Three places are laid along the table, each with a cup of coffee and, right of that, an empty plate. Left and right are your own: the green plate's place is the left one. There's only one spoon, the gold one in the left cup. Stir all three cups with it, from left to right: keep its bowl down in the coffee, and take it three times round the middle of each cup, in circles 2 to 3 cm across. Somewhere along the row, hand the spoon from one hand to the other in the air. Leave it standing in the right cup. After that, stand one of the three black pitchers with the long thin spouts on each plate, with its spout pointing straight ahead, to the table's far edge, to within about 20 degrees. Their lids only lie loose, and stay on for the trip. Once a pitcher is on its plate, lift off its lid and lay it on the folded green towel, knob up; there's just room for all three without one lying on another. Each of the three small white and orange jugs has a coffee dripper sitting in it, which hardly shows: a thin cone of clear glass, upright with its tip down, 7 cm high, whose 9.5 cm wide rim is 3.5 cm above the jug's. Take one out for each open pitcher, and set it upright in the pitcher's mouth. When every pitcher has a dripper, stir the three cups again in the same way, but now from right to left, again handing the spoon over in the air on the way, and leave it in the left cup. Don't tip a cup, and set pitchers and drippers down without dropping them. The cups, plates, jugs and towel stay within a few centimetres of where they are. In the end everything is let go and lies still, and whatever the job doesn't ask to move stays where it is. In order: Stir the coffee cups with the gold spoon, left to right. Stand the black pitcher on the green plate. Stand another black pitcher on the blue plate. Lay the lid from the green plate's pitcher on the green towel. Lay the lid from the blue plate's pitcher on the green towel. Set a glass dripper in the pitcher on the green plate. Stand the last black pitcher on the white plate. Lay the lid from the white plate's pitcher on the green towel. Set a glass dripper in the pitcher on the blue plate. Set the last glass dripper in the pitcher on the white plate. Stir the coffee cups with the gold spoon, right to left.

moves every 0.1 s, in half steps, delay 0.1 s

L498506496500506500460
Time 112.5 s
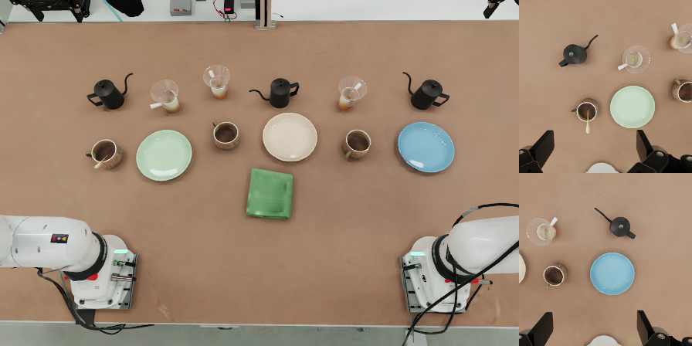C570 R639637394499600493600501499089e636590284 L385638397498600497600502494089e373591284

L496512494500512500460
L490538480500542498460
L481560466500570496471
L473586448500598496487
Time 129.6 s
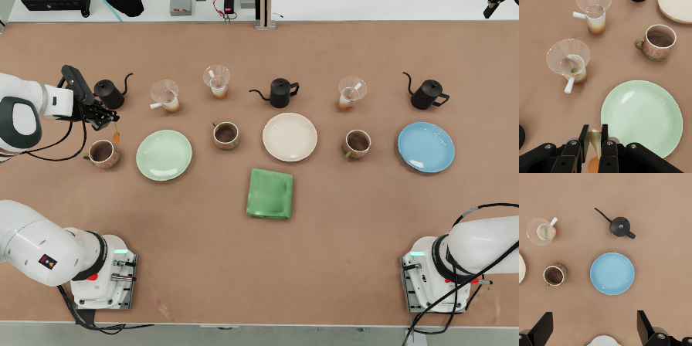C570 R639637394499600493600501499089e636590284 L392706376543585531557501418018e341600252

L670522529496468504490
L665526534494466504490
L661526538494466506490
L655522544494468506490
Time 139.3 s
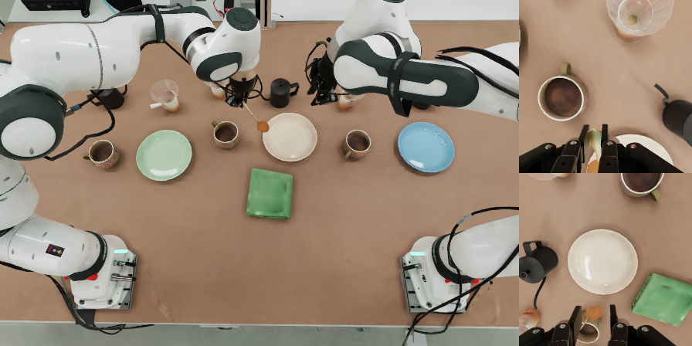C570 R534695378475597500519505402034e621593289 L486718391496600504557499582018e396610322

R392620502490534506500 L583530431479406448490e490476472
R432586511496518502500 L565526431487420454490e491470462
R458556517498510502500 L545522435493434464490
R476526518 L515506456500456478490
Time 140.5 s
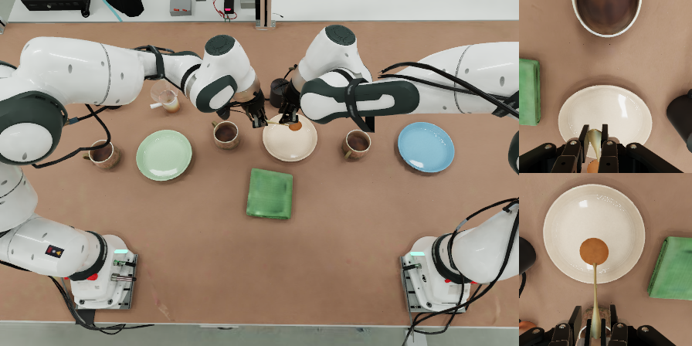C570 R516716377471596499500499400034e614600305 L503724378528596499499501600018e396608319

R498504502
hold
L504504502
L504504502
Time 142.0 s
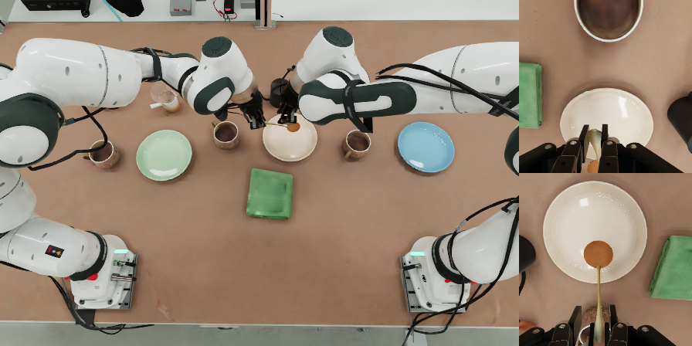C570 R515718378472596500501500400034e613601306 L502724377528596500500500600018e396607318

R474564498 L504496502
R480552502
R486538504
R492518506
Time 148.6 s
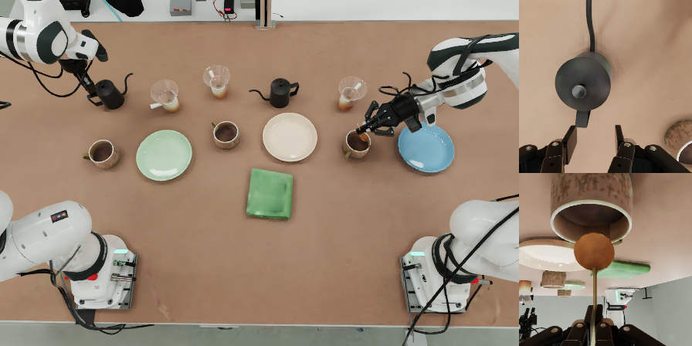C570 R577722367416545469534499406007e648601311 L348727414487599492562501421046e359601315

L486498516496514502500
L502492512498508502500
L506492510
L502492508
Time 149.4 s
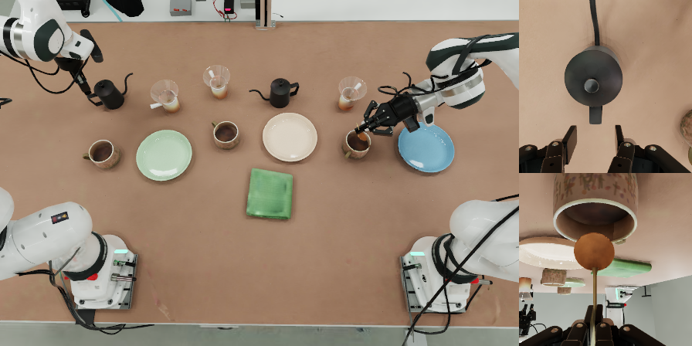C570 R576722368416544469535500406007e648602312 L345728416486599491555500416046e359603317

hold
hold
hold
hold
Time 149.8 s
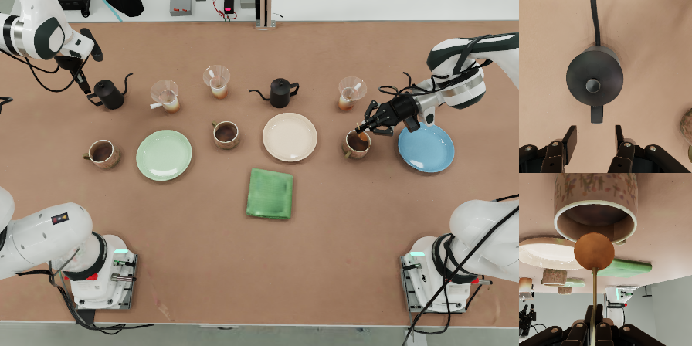C570 R577722368415544469534500406007e649602312 L345727417485598491554500416046e359603317

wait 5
R500512498
R500524498498500502494
R498556496
R496588496496500506494
R496606496496500506494
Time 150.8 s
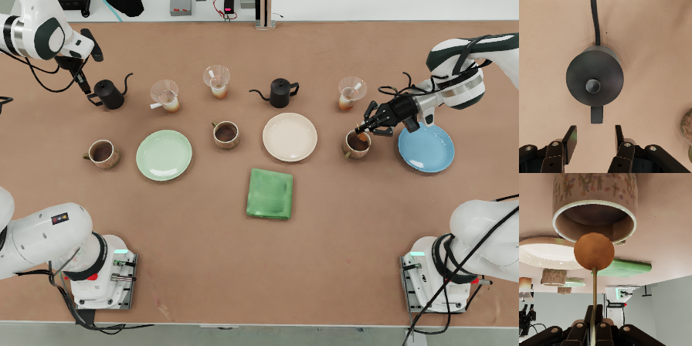C570 R577723368415543469534500406007e649603313 L345727417485598491555500416046e359603318

R494612498496500508494
R482588508498500506494
R470564520
R470542510
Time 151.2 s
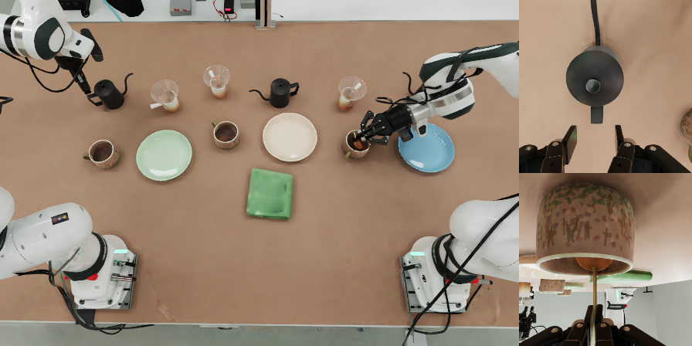C570 R576734366413539469533500406007e654609320 L345727417485598491555500416046e359603318

R476530494
R496524482
R512524476
R528524484
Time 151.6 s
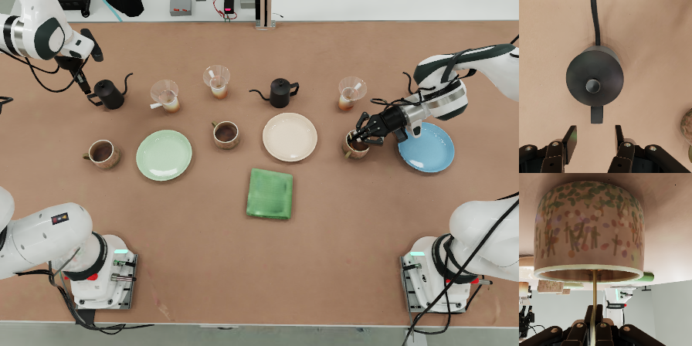C570 R574736366413538468535500406007e655611323 L345727417485598491555500416046e359603318

R540522493
R538518511
R532514522
R510508530
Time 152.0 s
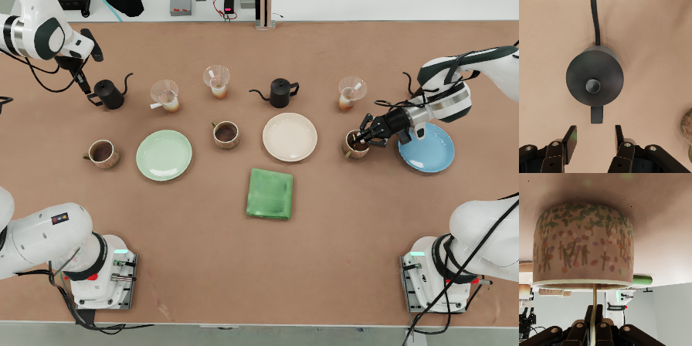C570 R578737366413539470533500406007e656611323 L345727417485598491555500416046e359603318

R493508534
R472510522
R458514509496496498494
R456518489494498498494
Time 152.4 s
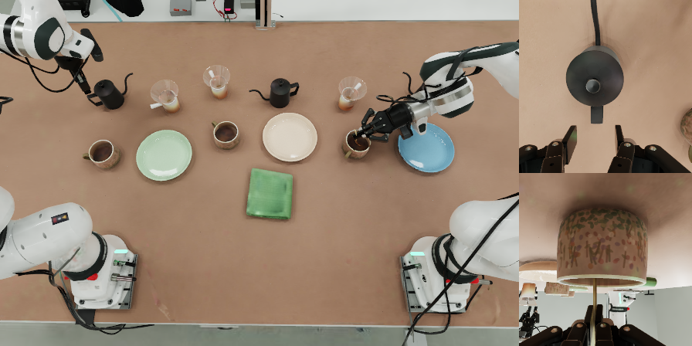C570 R578736370413540470533503406007e656611323 L345727417485598491555500416046e359603318

R458520477492500498494
R476520470494502498494
R491522466494504498494
R512522474496506498494
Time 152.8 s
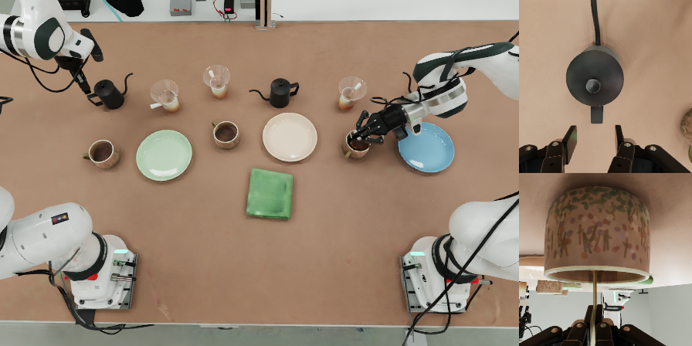C570 R574736367414539467537502407007e654611324 L345727417485598491555500416046e359603318

R528518482498506498494
R536516501500506498494
R538512515500506498494
R524510526
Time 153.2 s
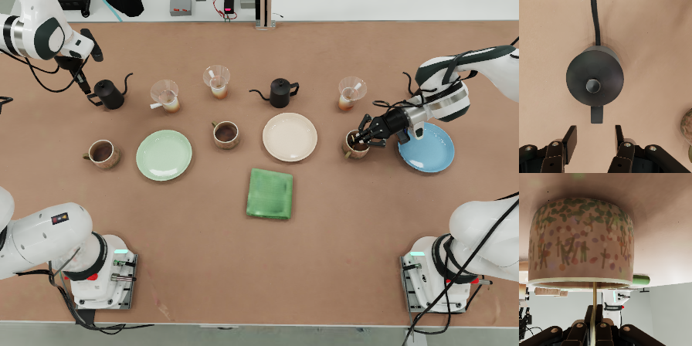C570 R577737365414539468535500406007e655611323 L345727417485598491555500416046e359603318

R511508534
R488508532
R472510526
R460514507
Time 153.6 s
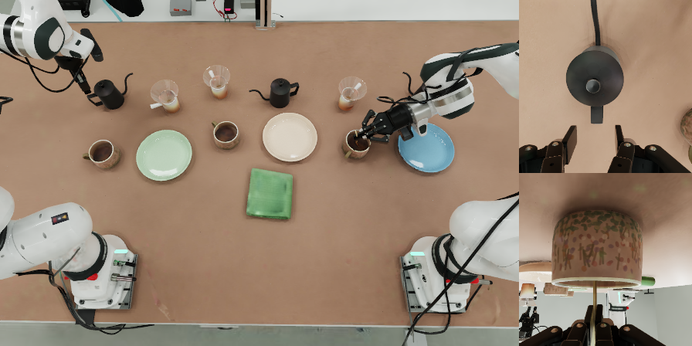C570 R579737369413540470533502406007e656611323 L345727417485598491555500416046e359603318

R452516491494498498494
R460518477494500498494
R472520468494502498494
R494522468494506498494
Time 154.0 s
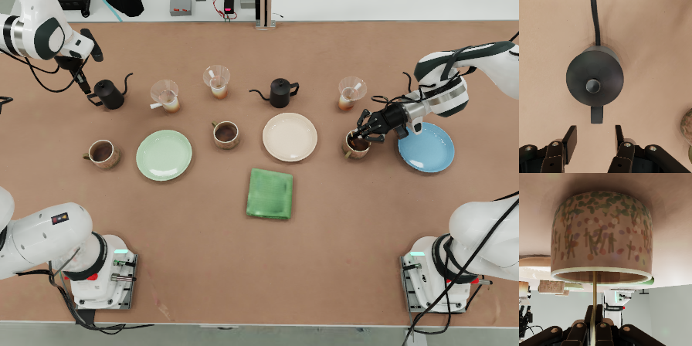C570 R574736368414539467537503407007e654611324 L345727417485598491555500416046e359603318

R512522470496506498494
R526518486498508496494
R538516499500508496494
R536512517500506496494
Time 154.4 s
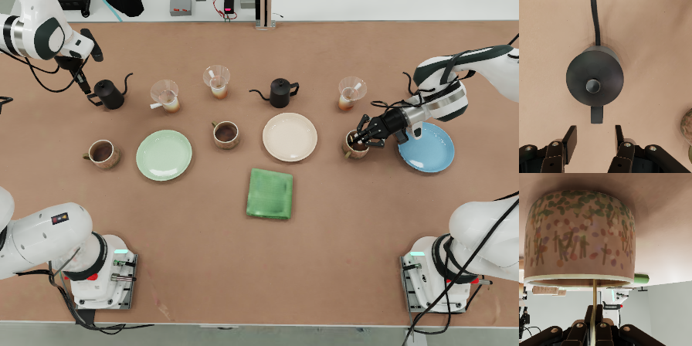C570 R575737364414538467536500407007e654611324 L345727417485598491555500416046e359603318

R528510528
R508508532
R491506534
R472508522
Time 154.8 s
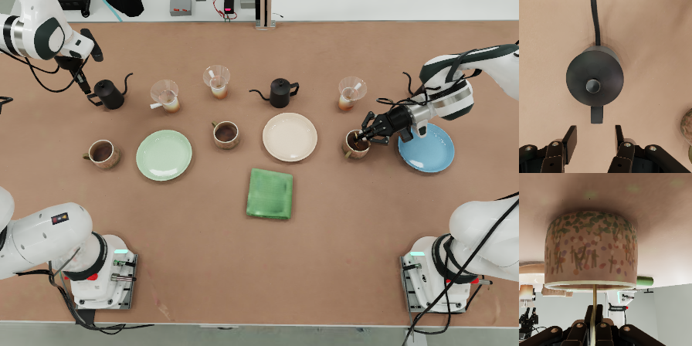C570 R579737368413539470533501406007e655611323 L345727417485598491555500416046e359603318

R458512509
R456516489
R458518477
R478520474
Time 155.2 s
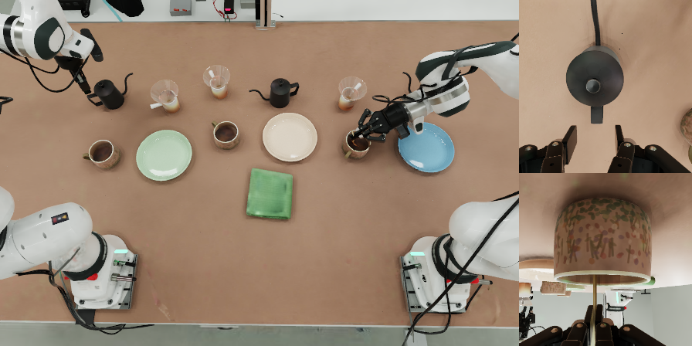C570 R575736369414540468536502407007e654611324 L345727417485598491555500416046e359603318

R496520470496506498494
R510522490498506496494
R518520508500506494494
R516520514502506490494
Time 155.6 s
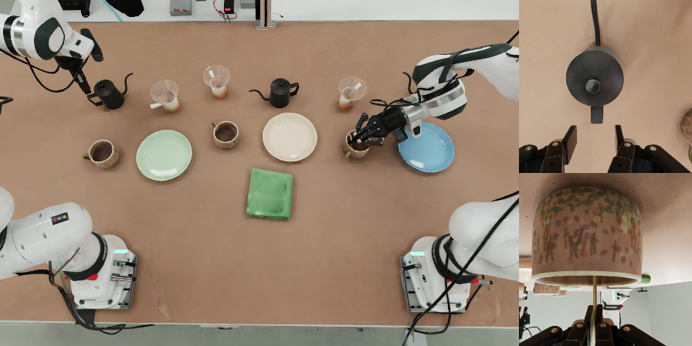C570 R574737365414539466537500407007e653611324 L345727417485598491555500416046e359603318

R514522514504506486494
R508520510504504486494
R506516506504502488494
R502514500502502490494
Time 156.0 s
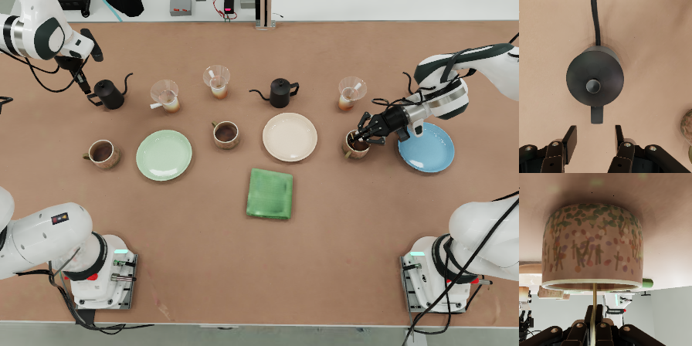C570 R576738367415541468535501406007e653611324 L345727417485599491555500416046e359603318

R500514498502502490494
R500516496500502490494
R500516496500502490494
R498512494500502492494
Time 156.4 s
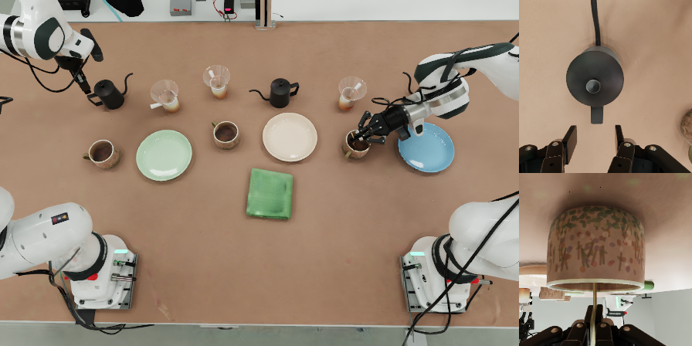C570 R576738368415543469535501406007e653611323 L345727417486599491555500416046e359603318

R500508494
hold
hold
R500498504
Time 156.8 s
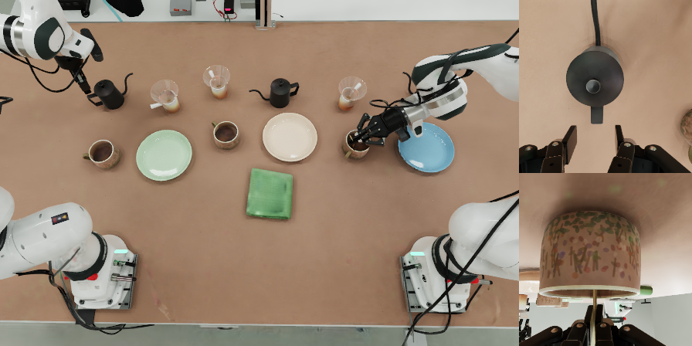C570 R576740367417546469535500406007e651610323 L345727417486599491555500416046e359603318

R500498504
hold
hold
hold
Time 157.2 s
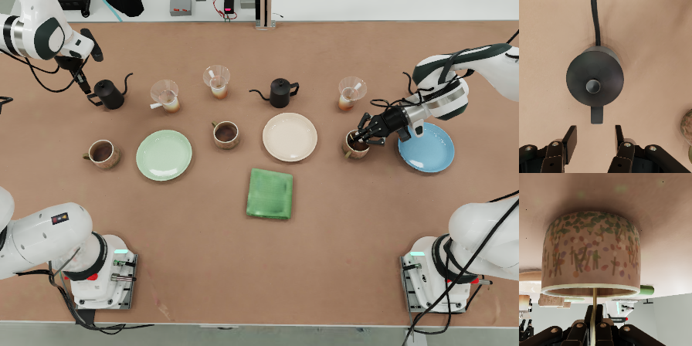C570 R577740367416546470534500406007e651610323 L345727417486599491555500416046e359603318

hold
R498500500500500502514 L498508500
R498500500500500502513 L496516500
R500500500500500502513 L492540498
R502498502 L486562498
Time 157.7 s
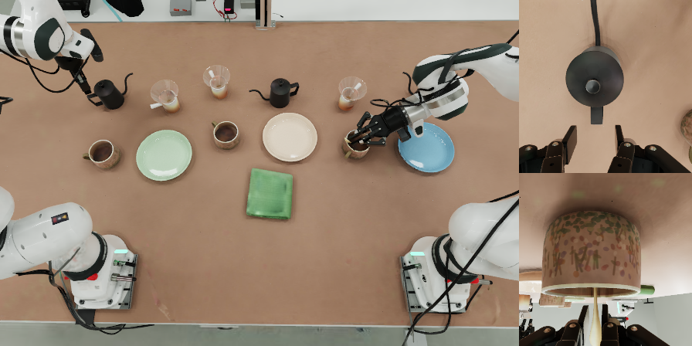C570 R576739367416546470534500406019e651610322 L345728417486599491555500416046e359603318

R530484512 L482578498
R560468523 L478584498
R605450540508494498500 L478574500
R643436556516490494500 L480560500498502506500
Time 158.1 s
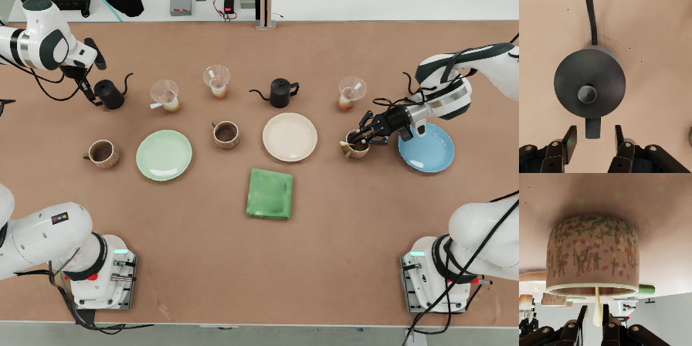C570 R580738369416546471533500405020e652609321 L344738416488599491555499416046e356606321

R661444564538476485500 L482536502500502506500
R663456566554466479500 L484520504500500508500
R651474562574448477500 L486506504500500508500
R641484558584434475500 L486502504500500508500
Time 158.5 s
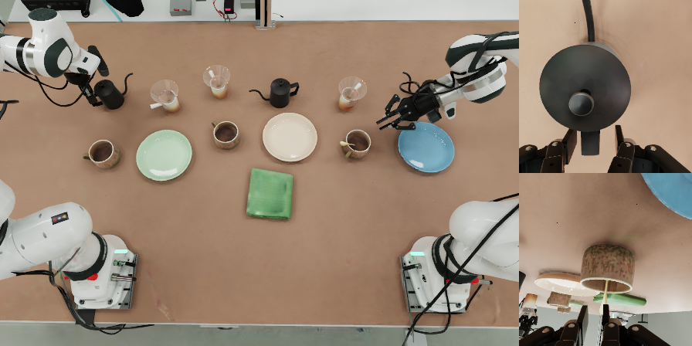C570 R602731379422557474541515410020e653605315 L343745415489599490554498416046e355609324

R639494558594416473500 L488500504500500508500
R641500562598402471500 L488500504500500508500
R645500564596390467500 L488500504500500508500
R647498566589382465500 L488500504500500508500
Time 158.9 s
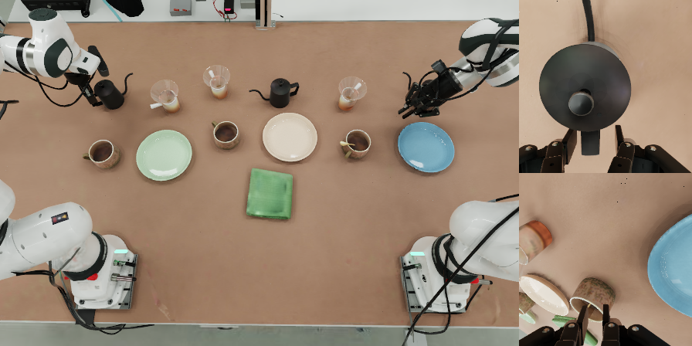C570 R621729388441578479575543449020e651601310 L343745415488599490553498415046e355609324

R649498566577380463500 L490500504500498506500
R649496566569380459500 L494502504
R651496566555380457500 L496502504
R651496566547382455500 L500502504
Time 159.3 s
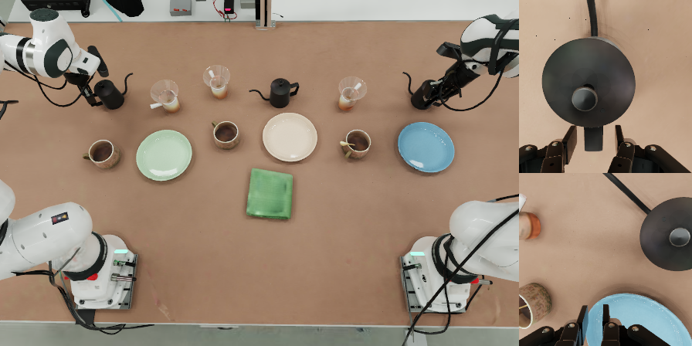C570 R641729398468594489593533518020e649599307 L342744415486599490554499416046e355609324

R641496564535390457500 L502502504
R631498562527398462500 L502502504
R601500546516424470500 L500500504
R573504537508446480500
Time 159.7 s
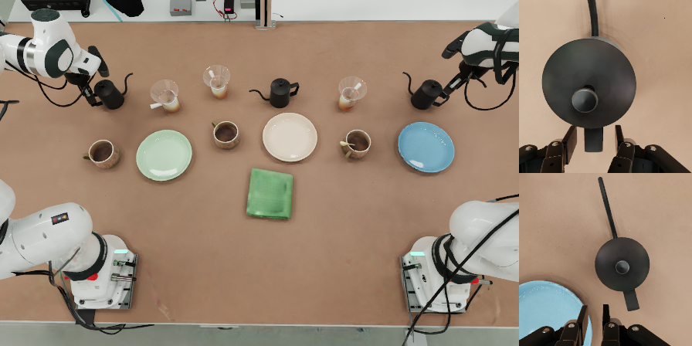C570 R660727406493600498574507567020e649599307 L342745415486598490554500416046e355609325

R546508525504468488500
R532512522502480492500
R526514518500486494500
R526514516500488494500
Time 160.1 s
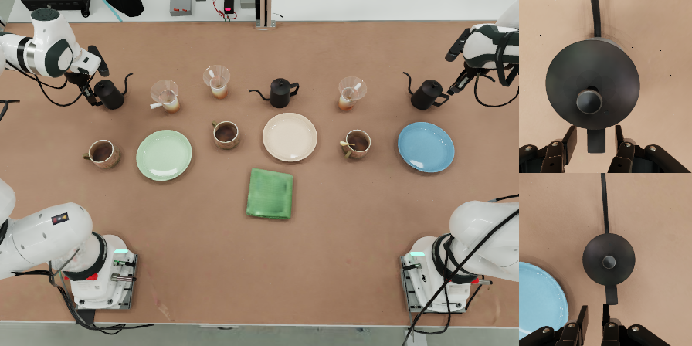C570 R664726408498600500564501577020e649599307 L342745416486599491554500416046e355609325

R524514516500490496500
R524514516500490496500
R520516514498494498500
R514514512
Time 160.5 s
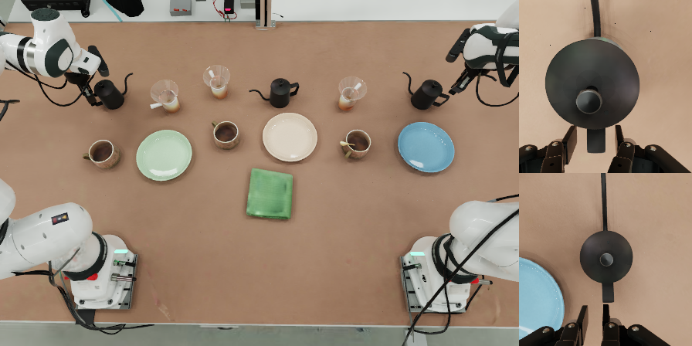C570 R666726409500600500561500579020e650599307 L342745416486598490554500416046e355609325

R508510510
R504504504
hold
R498496496
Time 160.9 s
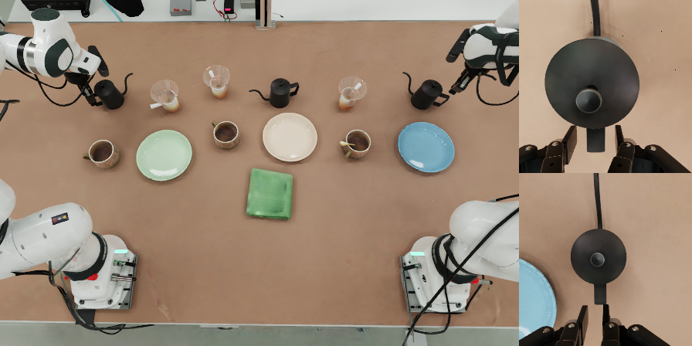C570 R667729411500600500560500580020e651601309 L341745416485598490554499416046e355609325

R496494494
R496494494
R496494494
R496494494
R496494494
R498494494
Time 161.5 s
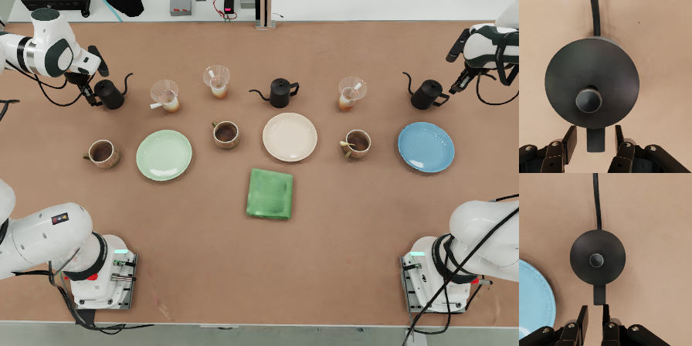C570 R667729411500600500560500580020e652601310 L341745416485598490554499416046e355609325

R500494494
R500494494
R502494496
R500496496
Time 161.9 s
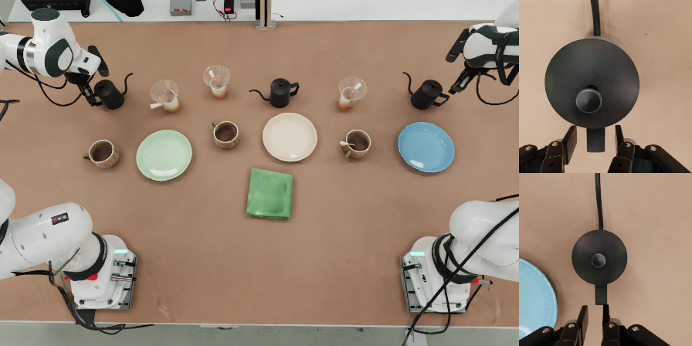C570 R667728410500600500560501580020e651601309 L341745416485598490554499416046e355609325

hold
hold
R500504496
R500504496
R500512496500500500527 L500500500500500500460
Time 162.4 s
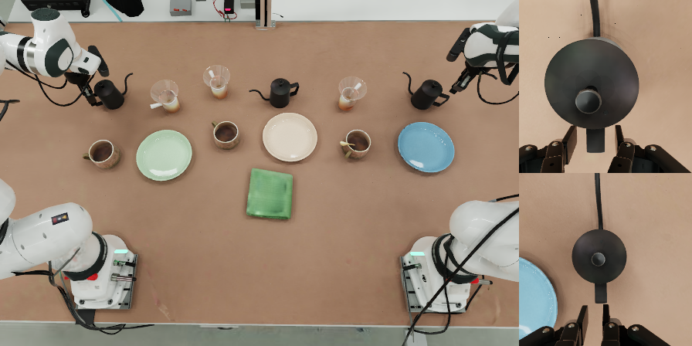C570 R667728410500600500560500580020e651600309 L342745416486598490554499416046e355609325

R500518498500500500527 L500500500500500500460
R502542502502500500525 L500500500500500500460
R504564506502498500511 L500500500500500500471
R506582512 L500498500500500500482
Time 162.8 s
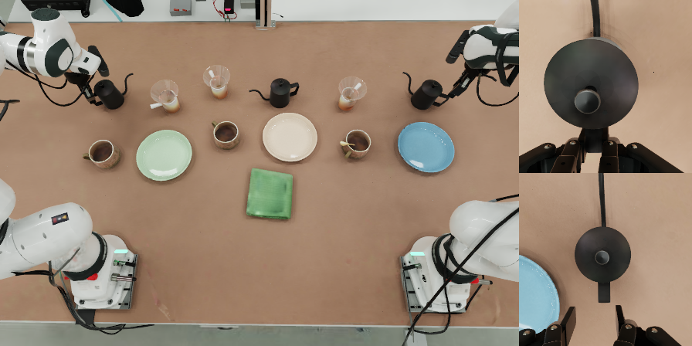C570 R667729409500600499560501580047e652601310 L342745416486598490554499416018e355609325

R506596516 L500494500500500500482
R504590518 L506462494500498500482
R502578520 L510430490500496500490
R502556520 L541406455502482500490
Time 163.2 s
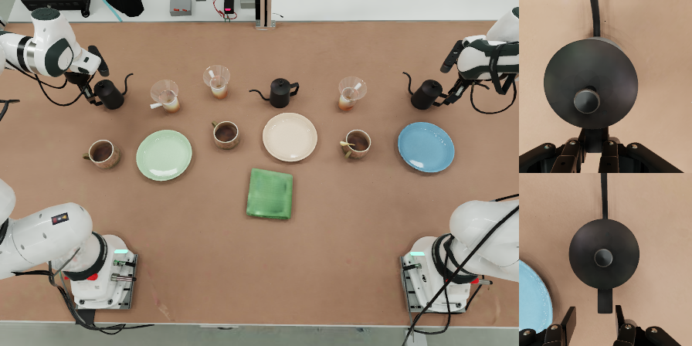C570 R668739408500600498559502581046e654603313 L342744416485598489554499416019e356608324

R500538520 L571392423504470500490
R500524520 L606412376504454500490
R500518522 L632438338504442502490
R500516522 L645464318502436502490
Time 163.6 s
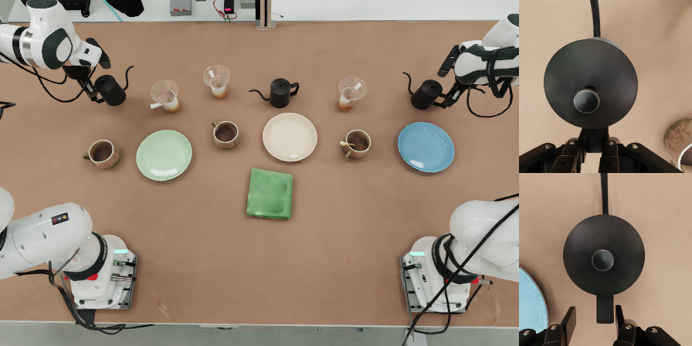C570 R668743408499600498559502581046e656605315 L353732408488598487565498424019e361602315

R502518520 L649478310502434504490
R502518520 L645482316504432504490
R500516518 L641482324506432506490
R500514514 L640486334508430506490
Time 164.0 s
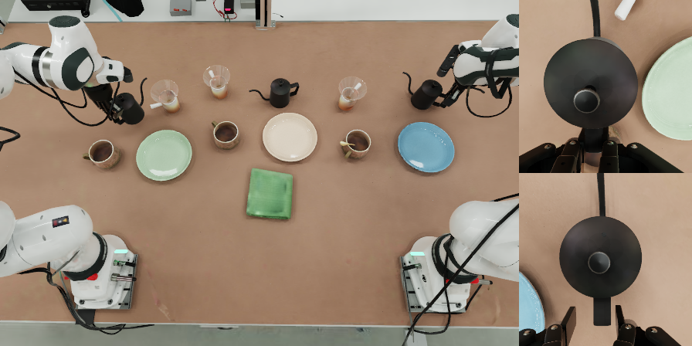C570 R668744409500600499559501581046e656606316 L378730383493598481585496448018e372594299

R500508512 L638490342508430506490
R502502508 L630508352510432506490
R504498504 L624524362510436506490
L588536399512448506490
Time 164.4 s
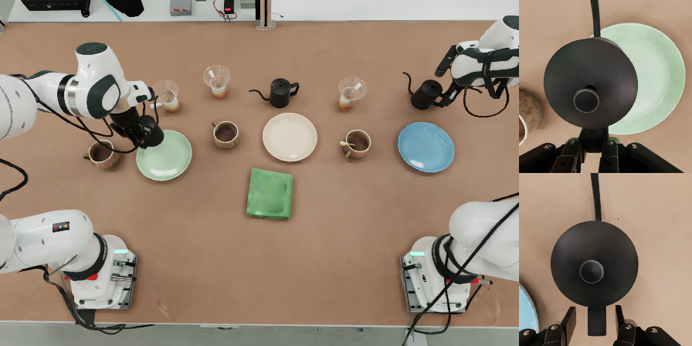C570 R668746411500600500559500581046e656607318 L402730359498598478598497478018e380591283

L557542429512460506490
R500498496 L522540468510472504490
R500498496 L502540492510480502490
R500498496 L494538506508486500490
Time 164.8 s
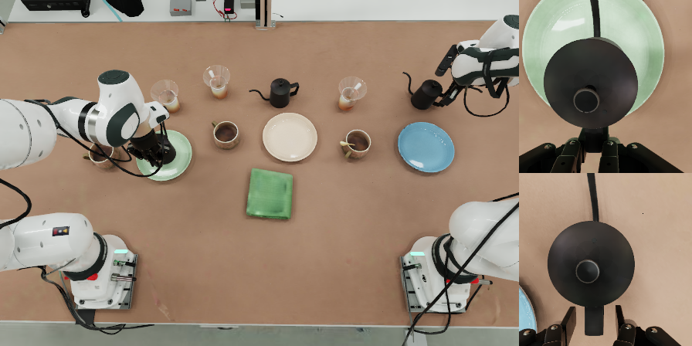C570 R668745411500600500559500580046e656607318 L413736346498598479600500494018e383591277

R500498496 L496542508506488498490
R498498496 L496540508506490498490
R500498496 L496538508504490500490
R500498496 L494528508504492502490
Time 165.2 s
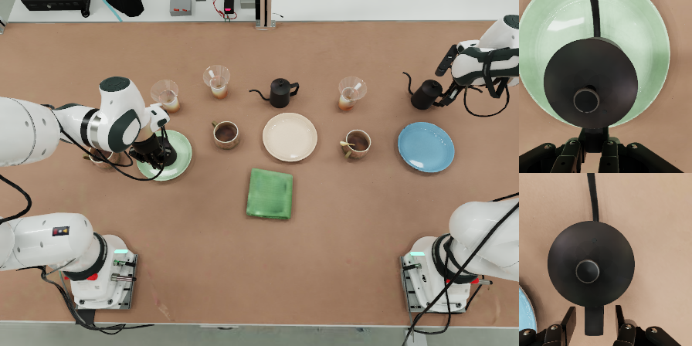C570 R668745411500600500559500580046e656607318 L413741346500598480600499496018e383591280

R498498496 L492520510506492502490
R498498496 L490512512506494502490
R498498496 L490508514508494502490
R500498496 L488508512506494502490
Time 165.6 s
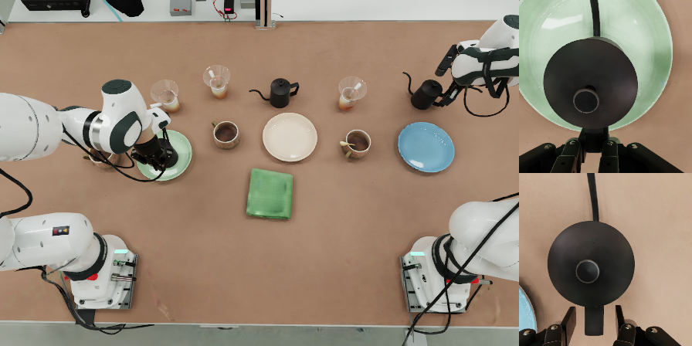C570 R668745411500600500559500580046e656607318 L414743346501598480600499497018e382591284

R500498496 L488508512506494502490
R500498496 L490506508504494502490
R500498496 L492506504
R500498496 L496504500
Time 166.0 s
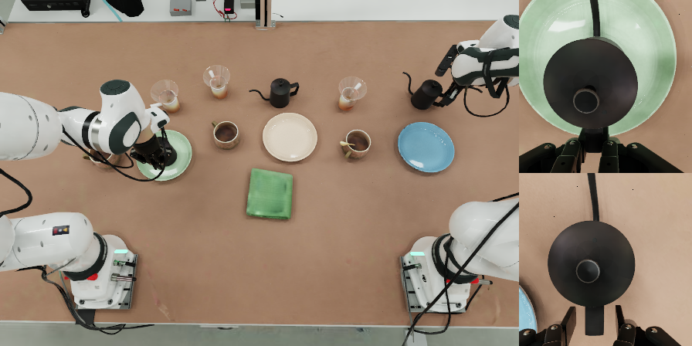C570 R668745411500600500559500580046e656607318 L413743347501598482600499499018e382591284

hold
hold
hold
hold
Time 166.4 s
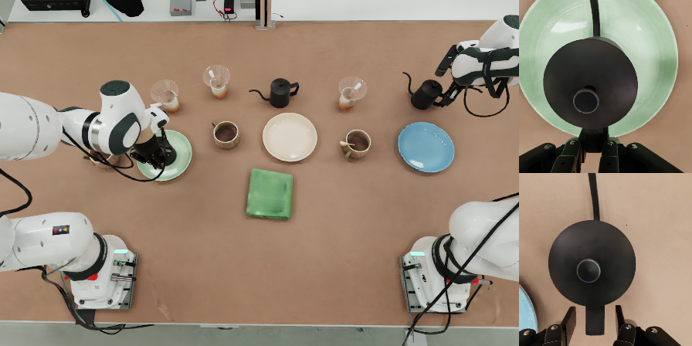C570 R668745411500600500559500580046e656607318 L413744348500598483600500500018e382591284

hold
hold
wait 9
R498500502500500500460 L498500498500502500522
R500500502500500500460 L498500498500502500522
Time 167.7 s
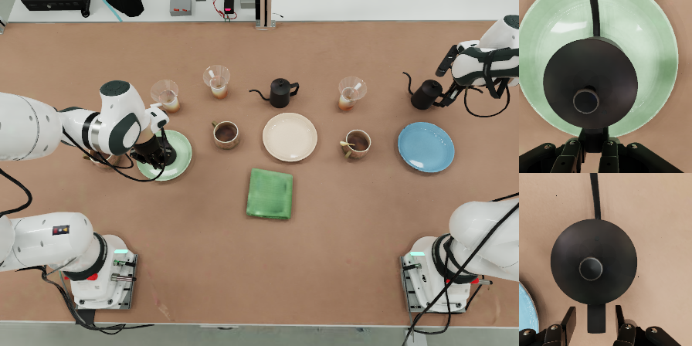C570 R668745410500600500559500580045e656607317 L413744348500598483600500500018e382591284

R500500502500500500460 L498500498500502500522
R500500502500500500473 L500498502500502500513
R500502502500500500482 L506494510
R500502502500500500482 L508492512
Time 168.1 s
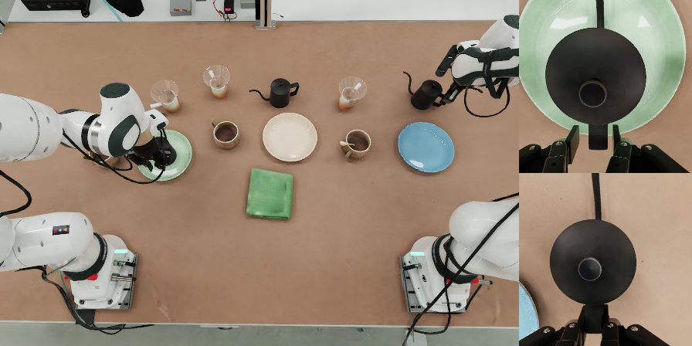C570 R668745410500600500559500581018e656607317 L411745346500598481600500500040e382591284

R500502502500500500482 L508492512
L508494510
L506494508
L504496506
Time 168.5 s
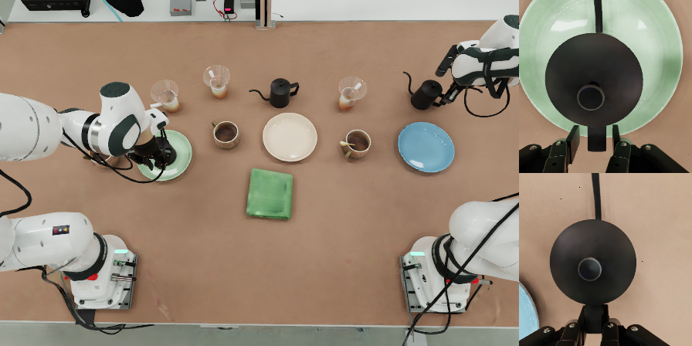C570 R668745410500600500559500581018e656607317 L412744347500598482600500500040e382591284

L502498502
hold
L500498498
L500496496
